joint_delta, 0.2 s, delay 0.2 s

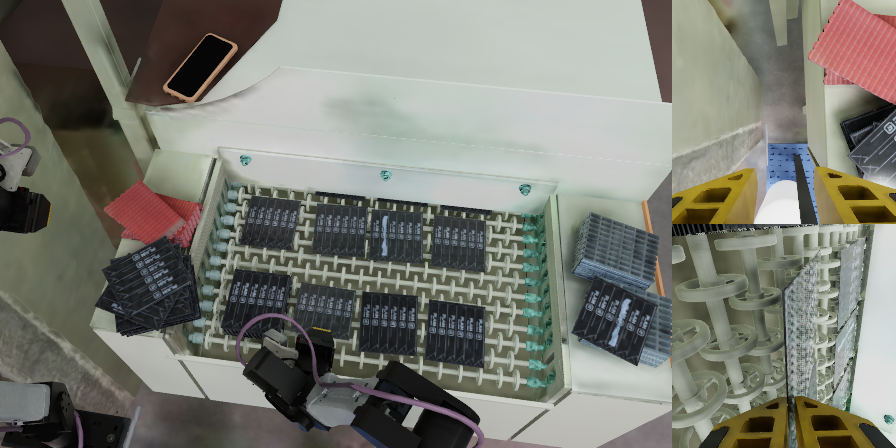R joints 66 89 29 -2 52 -34, 230 -115 165, 84 -5 -54, 54 -4 84, 3. L joints 14 77 97 -83 6 12, 273 361 418, 44 1 -90, 0 -100 -1, 29. Camera -147 -201 1213, 51 8 -86, 15 -99 0

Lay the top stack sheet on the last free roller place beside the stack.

R510539491502517512515 L500500500500500500501
